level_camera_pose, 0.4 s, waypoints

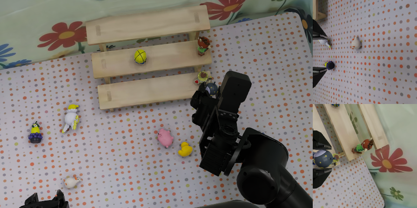R 126 1006 288, 2 69 73, 96 19 -21, 31. L -242 1035 48, -8 88 47, -99 -1 -15, 46. Camera 1196, 0 97 25, 100 0 0
R531752322502569573596519479031 L440759262492588547401499485046

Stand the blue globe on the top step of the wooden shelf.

R511745352493544590600509504018 L440759262492588547401499485047
